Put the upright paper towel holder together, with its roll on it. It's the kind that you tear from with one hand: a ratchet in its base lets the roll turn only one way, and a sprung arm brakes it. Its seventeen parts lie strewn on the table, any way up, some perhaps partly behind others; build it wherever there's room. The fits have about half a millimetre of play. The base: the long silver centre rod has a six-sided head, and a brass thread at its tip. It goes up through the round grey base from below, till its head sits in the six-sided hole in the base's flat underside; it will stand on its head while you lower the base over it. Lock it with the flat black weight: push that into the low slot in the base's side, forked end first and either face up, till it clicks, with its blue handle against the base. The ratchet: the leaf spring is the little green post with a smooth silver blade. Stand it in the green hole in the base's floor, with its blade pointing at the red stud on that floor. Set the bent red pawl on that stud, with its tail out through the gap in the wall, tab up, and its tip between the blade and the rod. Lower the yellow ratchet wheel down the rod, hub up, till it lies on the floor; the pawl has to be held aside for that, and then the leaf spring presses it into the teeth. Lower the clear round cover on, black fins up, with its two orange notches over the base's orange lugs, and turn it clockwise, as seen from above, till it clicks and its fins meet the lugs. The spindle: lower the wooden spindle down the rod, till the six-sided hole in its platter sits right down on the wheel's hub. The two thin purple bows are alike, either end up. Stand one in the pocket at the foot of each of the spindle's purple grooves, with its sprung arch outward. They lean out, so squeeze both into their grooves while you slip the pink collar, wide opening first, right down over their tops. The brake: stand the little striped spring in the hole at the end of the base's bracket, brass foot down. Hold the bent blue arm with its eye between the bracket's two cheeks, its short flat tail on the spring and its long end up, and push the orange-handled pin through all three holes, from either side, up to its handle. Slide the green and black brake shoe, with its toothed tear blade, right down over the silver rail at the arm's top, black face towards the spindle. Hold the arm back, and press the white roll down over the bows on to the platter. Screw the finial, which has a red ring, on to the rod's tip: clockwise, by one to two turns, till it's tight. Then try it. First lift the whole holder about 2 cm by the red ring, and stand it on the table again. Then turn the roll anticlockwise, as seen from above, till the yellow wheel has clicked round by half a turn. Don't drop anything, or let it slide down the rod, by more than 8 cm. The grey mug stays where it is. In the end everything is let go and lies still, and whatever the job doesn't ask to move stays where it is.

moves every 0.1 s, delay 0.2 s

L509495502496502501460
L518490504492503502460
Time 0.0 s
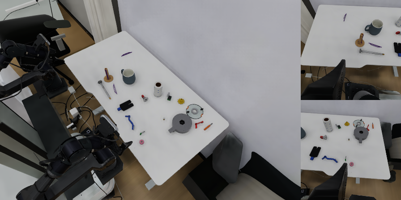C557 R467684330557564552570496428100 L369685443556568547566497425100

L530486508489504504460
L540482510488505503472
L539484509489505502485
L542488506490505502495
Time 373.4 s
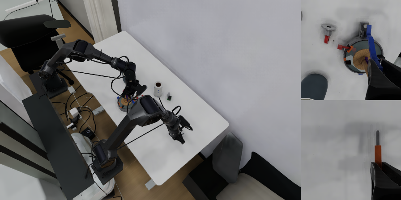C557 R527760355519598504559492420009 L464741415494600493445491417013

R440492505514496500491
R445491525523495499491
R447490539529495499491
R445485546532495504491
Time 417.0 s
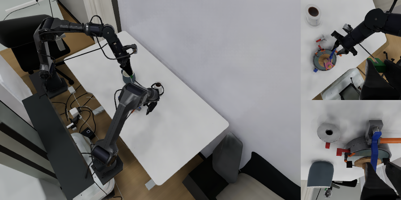C557 R469754415450580533446501416026 L469691413536586465507460409022

L500568505525532506490
L499567506524533506490
L498566506524534506490
L498556506520530506490
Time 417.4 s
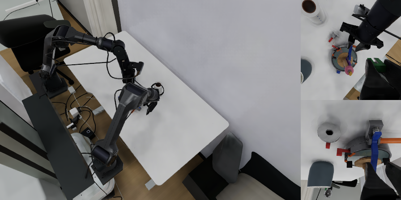C557 R470754415450580533446501416026 L468715414518596479477484404022

L499546506517526505490
L500526505510516502490
L501511504506508500490
L502501503502503499490
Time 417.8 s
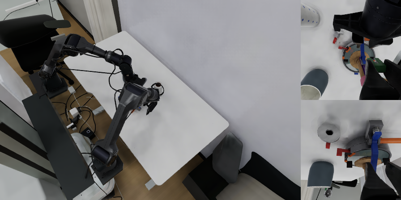C557 R470754415450580533446501416026 L466732415506600494450498414022

L502500503
L501500502
L501499502
L501500502
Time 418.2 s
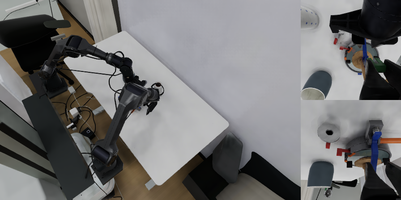C557 R470754415450580533446501416026 L467733415507600495448499415022

L501500502
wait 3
R499503501
R497506503
R496508504
R495508504
R495508505
R495507505
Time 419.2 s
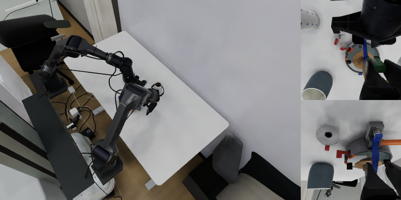C557 R469756415449579533445500416026 L467732416507600495447499415022

R496507505501499497500
R496508505
R497507505
R498505503500500498473
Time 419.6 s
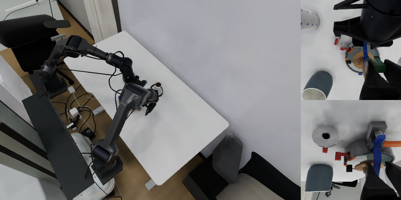C557 R468758416449579533446501416026 L467732416507600495447499415022

R499502502500500499473
R500501502500500499487
R499501502500500499491
R499501502500500499491
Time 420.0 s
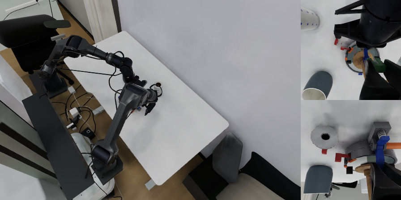C557 R467759416450580533446501416009 L467732416507600495447499415022

R500501502500500499491
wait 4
R501499499502500503491
R502498499504500506491
R503497498507500510491
R503496497509500514491
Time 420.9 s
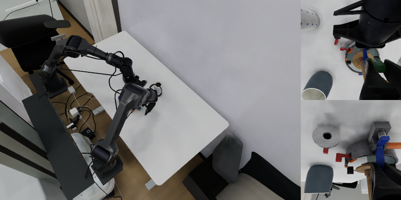C557 R467759417449579535446502416009 L467732416507600495447499415022

R504495496510500516491
R504495496511499516491
R504496496510499514491
R503496496508499512491
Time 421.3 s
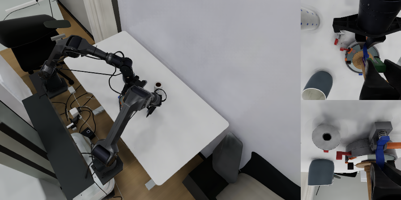C557 R468758416438567541445502416009 L467732416507600495447499415022

R502497497505500508491
R500498498503500505491
R500498499502500503491
R500498499
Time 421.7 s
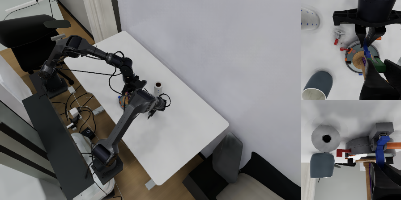C557 R469757416433559545446502416009 L467732416507600495447499415022

R500498499
R500498499
R499498499
R499498499
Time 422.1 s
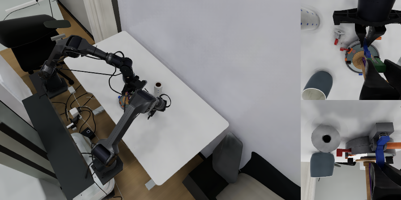C557 R469757416432558545446502416009 L467732416507600495447499415022

hold
hold
hold
hold
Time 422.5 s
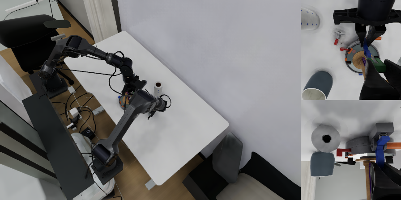C557 R469757416432557546446502416009 L467733416507600495447499415022

hold
L500501500
L500503501
L499506501501499500490
L499507501
L498508501
L497508502
L496507501
L496505501
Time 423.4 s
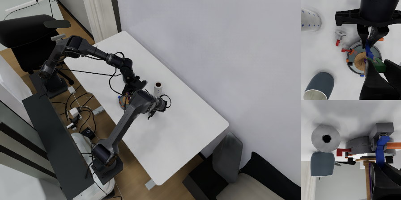C557 R469757416432557546445502416009 L468734416508600496447501415022

L496504500
L496504500
L496504500
L497503500
L498502500
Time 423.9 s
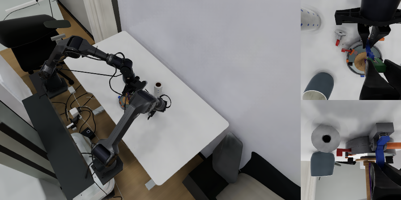C557 R469757416432557546445502416009 L467735416508600496447501415022

hold
hold
hold
hold
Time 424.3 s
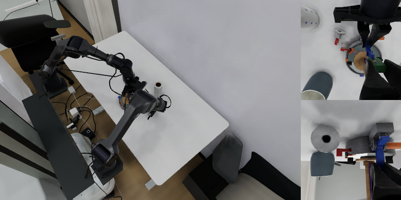C557 R469757416432557546445502416009 L467735416507600496448500415022

hold
L499501499
L499502499
L499502500
L499503500
L499503500
L498503500
L498503500
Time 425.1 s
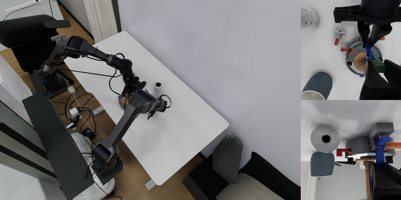C557 R469757416432557546445502416009 L467736416508600496448500415022

L498504500
L498504500
L498503500
L498503500
L498502500
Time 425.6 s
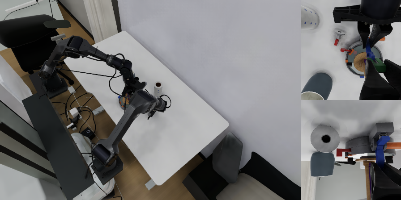C557 R469757416432557546445502416009 L467737416508600496448501415022

L498502500
L499501501
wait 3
L499503500
L499505500
L499507500
L498508501
L498508501
L498508500
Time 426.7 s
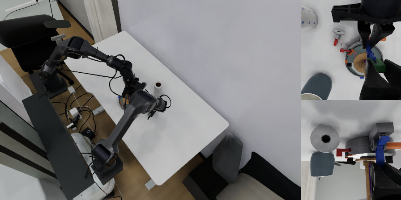C557 R469757416432557546445502416009 L467739416508600496448500415022

L498509500
L498510501
L498509501
L499506501
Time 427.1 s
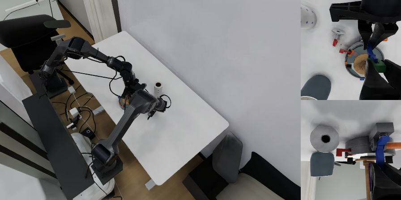C557 R469757415432557546445502416009 L466741416508600496448501415022

L499504500
L499504500
L499504500
L499504500
L499504500
L499504500
L499504500
L499504500
L499504500
L499502500
L499500501
L499500501500500500514
L499501500500500500512
L499501500500500500510
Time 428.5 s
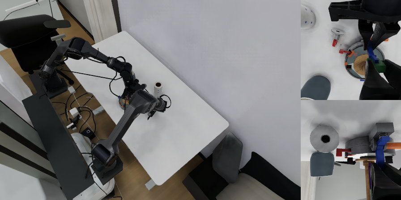C557 R469757415432557546445502416009 L466741416508600496448501415022

L502496500
L503493500
L503493500
L503493500
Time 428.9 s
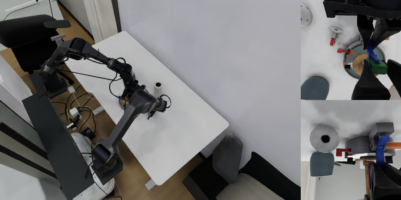C557 R469757415432557546445502416010 L465743416506600496448500415032

L503494500
L502494500
L502495500
L502496500
L501498500
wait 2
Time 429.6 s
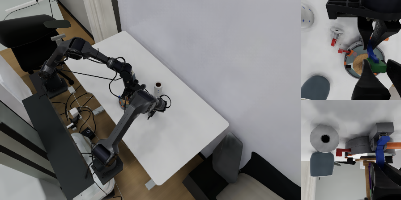C557 R469757415432557546445502416010 L466742416507600496448500415032

L499494500
L498489500
L498480501500499500500
L499475503500498500500
L509474508498494497540
